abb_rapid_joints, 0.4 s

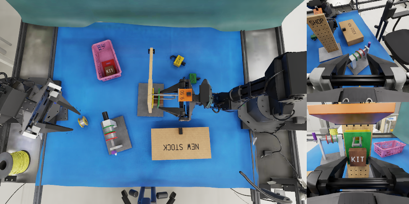R joints 0 20 61 -1 -84 3, 0 -52 123, 0 100 2, 100 0 -1, 50. L joints -18 -58 63 -5 16 5, -92 216 250, -32 -85 -43, -94 35 0, 43. Camera -132 -15 771, 19 0 -98, 2 -100 1
T_ROB_R: MoveAbsJ [0.2,19.7,60.6,-1.4,-83.7,2.5], vmax, fine, tool0;
T_ROB_R: g_MoveTo 50.4;
T_ROB_L: MoveAbsJ [-18.5,-58.2,62.6,-4.6,16.1,4.5], vmax, fine, tool0;
T_ROB_L: g_MoveTo 42.9;

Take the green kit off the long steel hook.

T_ROB_R: MoveAbsJ [0.3,19.5,60.4,-1.2,-83.6,2.6], vmax, fine, tool0;
T_ROB_R: g_MoveTo 49.8;
T_ROB_L: MoveAbsJ [-18.9,-56.9,62.3,-3.8,15.6,3.5], vmax, fine, tool0;
T_ROB_L: g_MoveTo 42.6;
